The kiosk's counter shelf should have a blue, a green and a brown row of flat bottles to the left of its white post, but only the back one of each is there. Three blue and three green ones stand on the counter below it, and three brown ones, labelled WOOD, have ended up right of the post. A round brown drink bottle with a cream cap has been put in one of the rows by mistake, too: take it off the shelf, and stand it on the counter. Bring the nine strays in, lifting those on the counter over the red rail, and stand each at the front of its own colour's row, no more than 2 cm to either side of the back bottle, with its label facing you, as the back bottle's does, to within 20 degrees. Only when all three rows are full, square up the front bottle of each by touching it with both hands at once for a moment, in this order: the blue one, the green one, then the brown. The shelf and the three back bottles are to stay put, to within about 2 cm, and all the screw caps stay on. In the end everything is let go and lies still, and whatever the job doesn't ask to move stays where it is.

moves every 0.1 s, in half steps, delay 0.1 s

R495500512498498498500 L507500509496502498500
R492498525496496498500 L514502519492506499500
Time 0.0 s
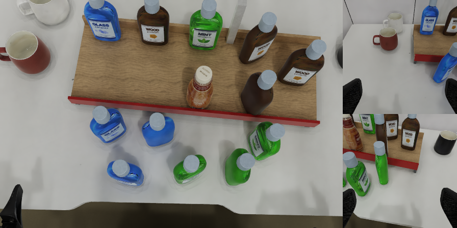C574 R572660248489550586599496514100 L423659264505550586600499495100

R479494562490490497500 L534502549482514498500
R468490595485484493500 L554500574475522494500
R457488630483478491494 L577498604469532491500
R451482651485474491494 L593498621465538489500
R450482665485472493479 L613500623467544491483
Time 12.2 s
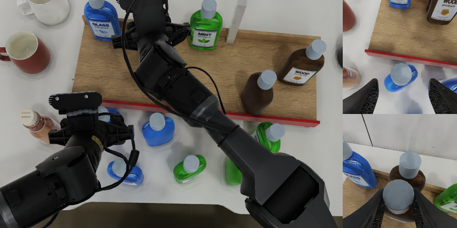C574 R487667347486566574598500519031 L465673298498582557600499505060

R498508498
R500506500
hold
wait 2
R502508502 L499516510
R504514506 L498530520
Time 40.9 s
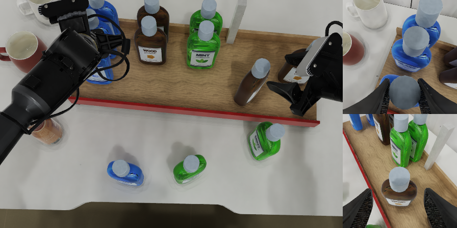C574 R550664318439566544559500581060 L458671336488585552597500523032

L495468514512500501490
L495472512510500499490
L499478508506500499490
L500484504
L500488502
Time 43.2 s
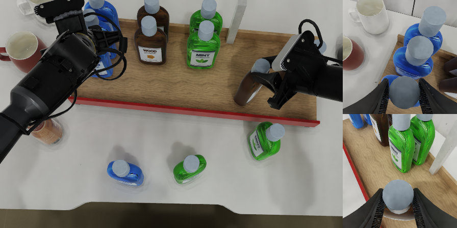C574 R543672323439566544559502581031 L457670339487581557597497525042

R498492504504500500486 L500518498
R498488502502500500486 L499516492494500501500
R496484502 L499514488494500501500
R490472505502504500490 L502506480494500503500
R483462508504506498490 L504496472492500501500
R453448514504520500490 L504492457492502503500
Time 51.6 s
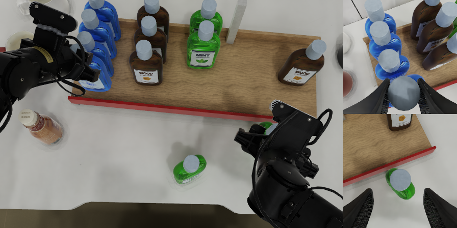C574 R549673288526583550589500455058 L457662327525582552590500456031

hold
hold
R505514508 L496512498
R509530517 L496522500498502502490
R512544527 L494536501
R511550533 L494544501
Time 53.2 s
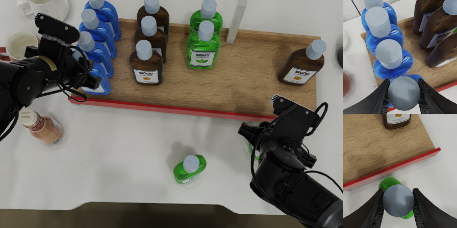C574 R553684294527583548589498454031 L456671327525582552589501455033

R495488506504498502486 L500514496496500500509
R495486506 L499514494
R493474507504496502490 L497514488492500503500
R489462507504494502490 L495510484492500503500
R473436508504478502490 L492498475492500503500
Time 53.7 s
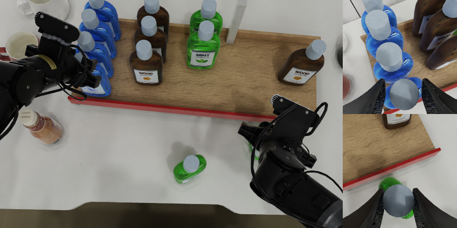C574 R553683294527584548589497455031 L457671328526581553589501455042

R457414510504466504490 L489484465492500503500
R434392522506446505490 L501476446492504503500
R418380529506432505490 L514474429492504503500
R410394552506424505490 L541488412494508504500
R408410572508422505490 L560504401492512505500
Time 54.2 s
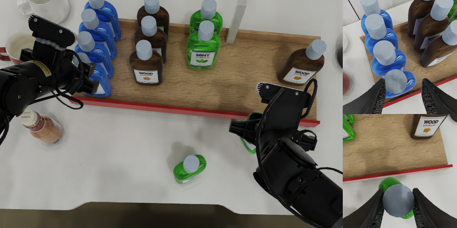C574 R542668298509585552599497488031 L460663320529579554588500453042

R408438594508424505490 L585524386492516505500
R407458610508424505490 L600534377492518505500
R408476616510424505490 L611538370494520504510
R408484616511424507490 L614536374498520502510
R416490603513432509490 L612536378502520500511
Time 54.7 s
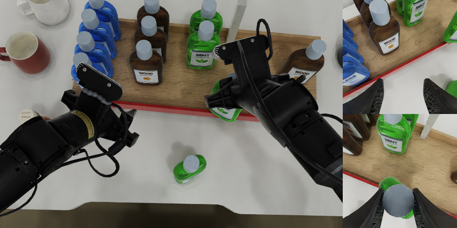C574 R526666317482587547592498538031 L483666296537580547580499440052

R424490593513440509490 L612536380504520500507
R443482567513458509490 L601540393506518499505
R458476548513470509490 L590542406506516501500
R474468526513484509490 L561540441504510504500
R483462515511494509490 L539538467504504506500
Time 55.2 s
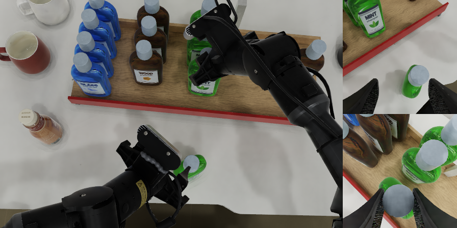C574 R516671329468586539577500564031 L505671275547576544571496430059

R489458513511498509490 L515528489503500506500
R489456513511500509490 L504520498503500506500
R491458513511500509490 L496514500503500506500
R491460511511500509490 L494514501503500508500
R491466509511500507490 L492516503503500508500
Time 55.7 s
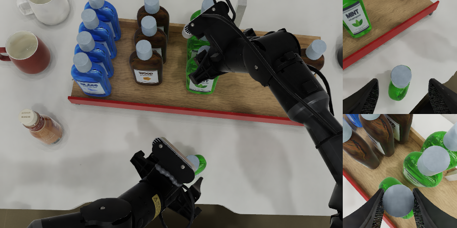C574 R515670330466585539576501565031 L508672273549576544570496429059

R495472506508500505490 L492516503503498508500
R497476506508502503490 L492514503503498508500
R498482502 L492512501503498508500
R498490500 L490508501501498506500
L492506501
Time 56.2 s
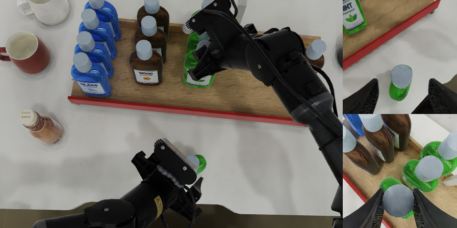C574 R515667331464583543576500565031 L507674273547576545570499429059

L496502500
hold
R502504500
hold
hold
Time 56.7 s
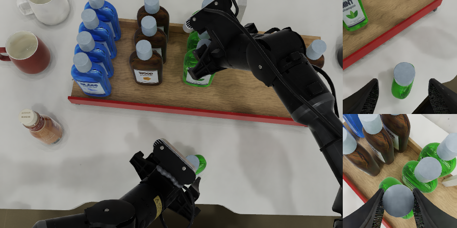C574 R515666331464583543577500564031 L507674273545577545571500429059

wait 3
R504512504
R507520507
R507526507500502498490 L509512507
R507532507 L517526515
R505528508 L526540524
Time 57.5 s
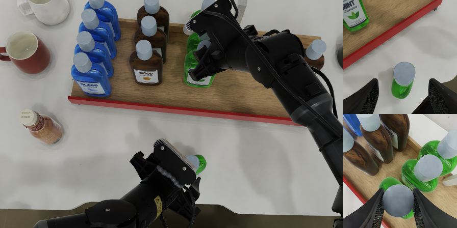C574 R515669331465583544577500564031 L507676273544578545571500429059

R504524506 L533544529
R503518506 L528536528502502496492
R503514506 L524526522502502496492
R502514504 L515514515502502496490
R504514504 L511506507502502496494
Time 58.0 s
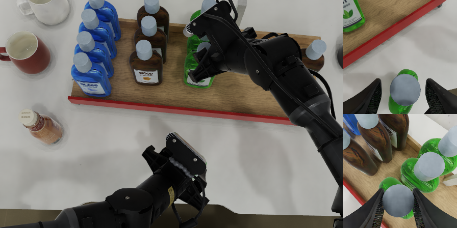C574 R515670331465582544577499563031 L511684278544578545571500430049

R504518504498500498514 L506500505502502496493
R504518502498500498512 L504498504502502498495
R502514502498500498509 L504496504502502498472
R504516496496498496500 L504492506502502496474
R505514490494498497500 L504492506502502496486
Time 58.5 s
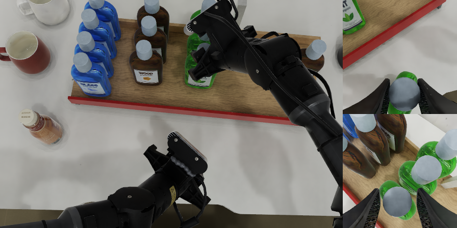C574 R515670332464581546578499563042 L512683278545577545571499430031

R507510487494498497500 L504492504502502496487
R514498481494500497500 L506490501502502496487
R522486474494500497500 L506486501
R541480466494506497500 L507474507
R555484463492510497500 L507462513502504498490
R587494464494522499500 L513442535502512496490
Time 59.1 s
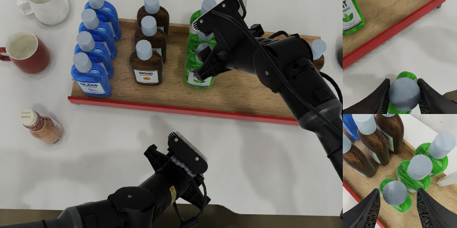C574 R520664330465580548579498561042 L512683278545578544570500429031

R610500469494534499500 L519424555504518496490
R640504472498546500505 L524414572505526494490
R657502477502552504505 L527410578505530494490
R667502480506556505511 L525414584505534494490
R669504482510556505509 L523418586505538494490
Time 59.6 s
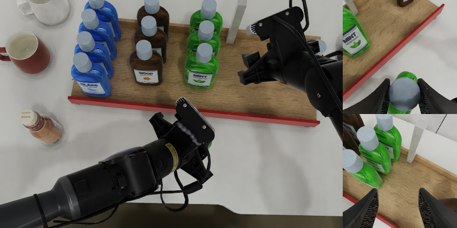C574 R547661326479577560594499534050 L515672292550579537559500419031

R650510489510550505509 L522424594505544494490
R632518495508544503506 L521426603505550494490
R589526502504530504500 L519442603505550492490
R557530507500518502500 L514458595507550491490
R526526504498508500500 L510472569505538492490
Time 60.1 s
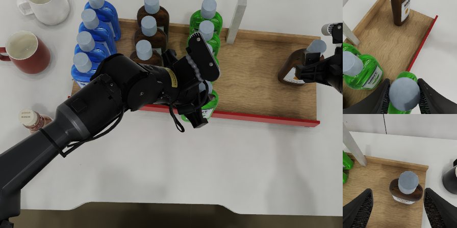C574 R571660327495571571600500507059 L517664314559579519532499405031

R510524499494504501500 L510480543505528494490
R501528494492502501500 L509476517503516492490
R501530492490500501500 L508470505503508492490
R501530492490500501500 L508466501505502490490
R501528492490500499500 L506464501505500490490
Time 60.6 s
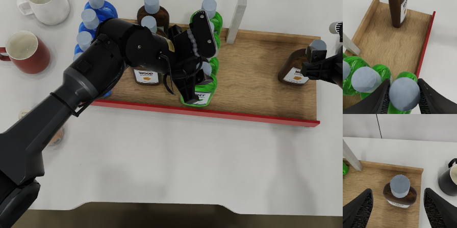C574 R573660328496569572600500505059 L518667319560579511520498402031

R501526494492500499500 L506464503505498490490
R499520494492500501500 L506464503505498492490
R500514496 L504466504505498492490
R500506498 L504470504505498494490
L502478502504500496490
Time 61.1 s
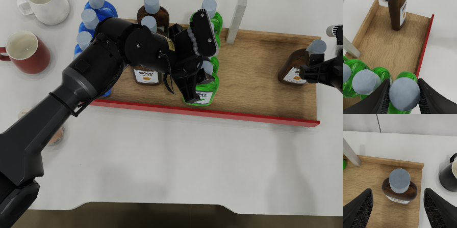C574 R573664327496572569600500505059 L518664319562578511519499402031

L502486504
L500496502
hold
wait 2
R499510512 L498512502
R498522524 L496522502
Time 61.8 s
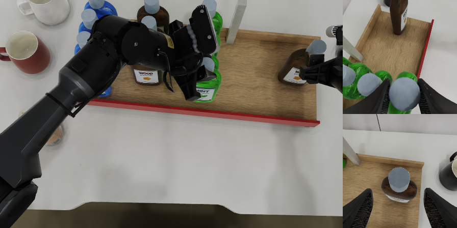C574 R573664327496573569600500505059 L519662319563577512520500402031

R497534538 L496534502
R498538546 L494544503
R498528542506500499491 L496542502
R497520534506500499491 L496538502
R496506522506500499490 L498528502
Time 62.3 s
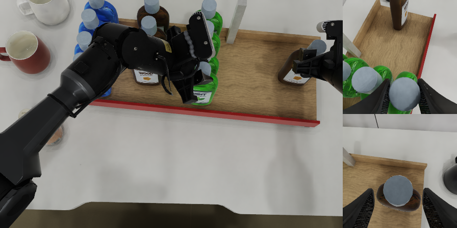C574 R573672333497574568600500505052 L518669320563577512520499402031

R495498512504500500494 L500522502
R497494508504500500493 L500514500
R497492506504500500495 L500510500
R497490506504500500472 L500510498
R497486506506500499474 L500512498
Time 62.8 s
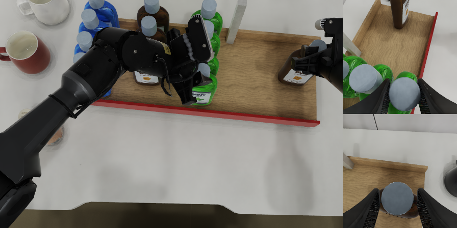C574 R573673335497573568600500504031 L518670320563576513520500402031

R498488504504500500486 L500516498498502502514
R498488504504500500487 L498516498496502502513
R498484504504500500487 L500514498498502502509
R496480504504500500487 L498516496
R490472499 L494514497
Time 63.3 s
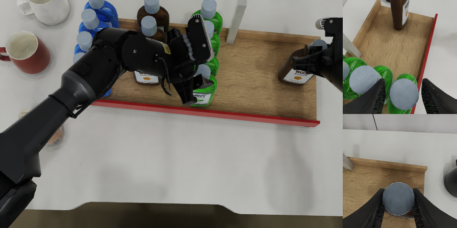C574 R573673335497573568600500504030 L518670320564575513520500402042

R481462494506498499490 L490512495496502504500
R449452472506494499490 L479502492496500504500
R418442451506492501490 L469494489494500504500
R388434429508490501490 L450492482495498506500
R372434417510490501490 L434498480493494507500
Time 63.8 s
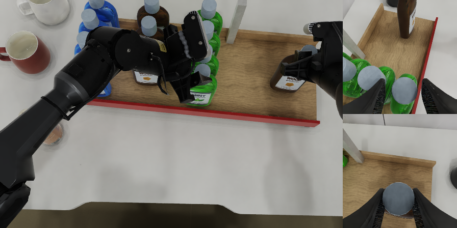C574 R562669328495575566600500508030 L515665320566574516521502402042

R364440411510488501490 L397512471491482507500
R364444409508490503490 L369522467490472505500
R361450418508490503490 L344524465492462503500
R357454424508492503490 L333522468496456498500
R347456453508496505490 L329522466498452498510
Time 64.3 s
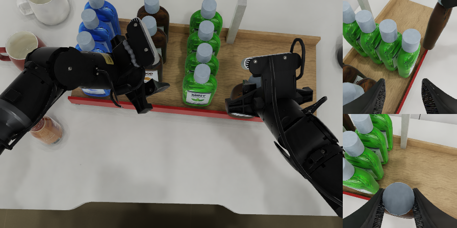C574 R533663309490575565599499516031 L489663315561574528542500409042

R340458480510500505490 L327522467500450496510
R336470512508502505490 L327526469502448496511
R338478530506504503490 L327528471501448494507
R356484556506504503490 L343530475501450494505
R374488577508504503490 L362530478499456494500
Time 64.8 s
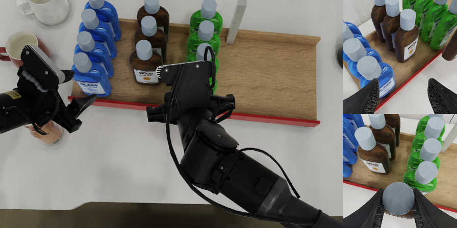C574 R499662311490574566599500515031 L452663310548568555574502433059

R412488576508504501490 L404528480498470496500
R439488563506502501490 L438526481496482496500
R467486541 L476526482492494497500
R482480528 L497526484490502497500
R495476514 L507524485490504497500
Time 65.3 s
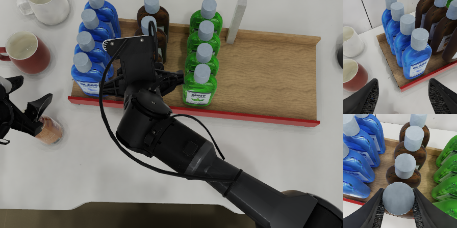C574 R484665322491574567599499514031 L437663309538564567585504448059

R501472508506500503490 L509524485488506497500
R502472504506500503490 L511526485488506497500
R502472504506500503490 L511526485488506497500
R502472504506500503490 L507522489490504499500
R502472504506500503490 L503518494492504499500
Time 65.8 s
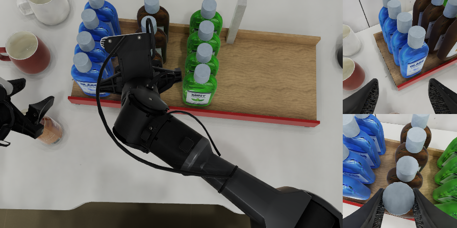C574 R484665322491574567599499514031 L438665308540565564584501446059

R502474504506500503490 L502512496
R502474504506500503490 L500510498
R500476504 L498504500
R500482502
R498490502
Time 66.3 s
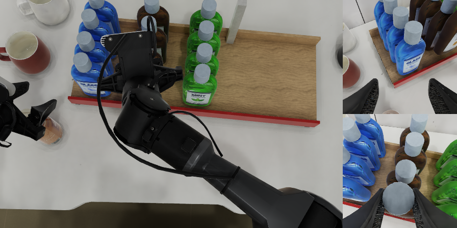C574 R485663323490572568599500514031 L438666308541567562584499445059

hold
hold
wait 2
R500512498 L500502504498494498500
R504522498498502500490 L501504508492490497500
R508538497 L500512520481476490500
